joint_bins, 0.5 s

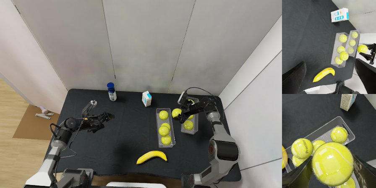R joints -4 97 -73 32 63 -79, 362 -227 176, 17 48 -86, 89 -45 -8, 64. L joints -2 64 -45 -46 52 -6, 263 176 249, 43 -58 -69, 26 -65 71, 92. Camera -91 0 1060, 55 0 -83, 4 -100 2

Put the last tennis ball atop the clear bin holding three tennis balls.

109 140 110 102 133 119 125 137 117 127 143 132 137 236
